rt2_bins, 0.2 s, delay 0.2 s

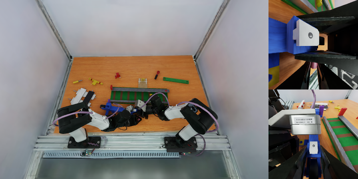R 196 -17 56, 15 85 -50, 99 -17 0, 30. L 143 -42 39, 32 -75 -58, -12 -63 76, 14. Camera -173 -9 944, 52 0 -85, 0 -100 0

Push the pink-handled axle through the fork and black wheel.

0 128 128 128 128 128 128 205 128 126 131 135 125 128 255
